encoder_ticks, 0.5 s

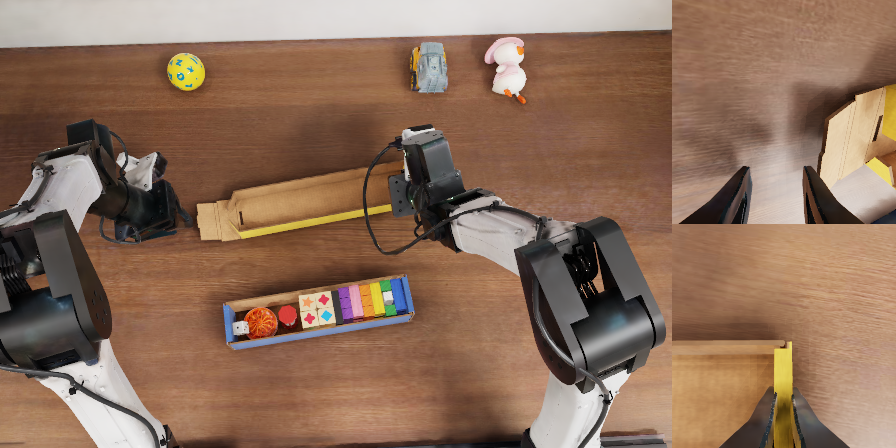R joints 20 114 60 2 8 7, 450 -110 26, 62 9 -78, 16 -99 1, 8. L joints 13 122 81 -51 25 5, 384 271 24, 8 -42 -91, 15 -89 42, 30. Camera 33 30 896, 37 -1 -93, -3 -100 0
2279,3345,2736,2069,2136,2131,8,2198,3431,2971,1467,2327,2102,30

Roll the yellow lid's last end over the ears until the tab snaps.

2278,3345,2736,2069,2136,2132,0,2203,3448,2970,1466,2448,2115,31
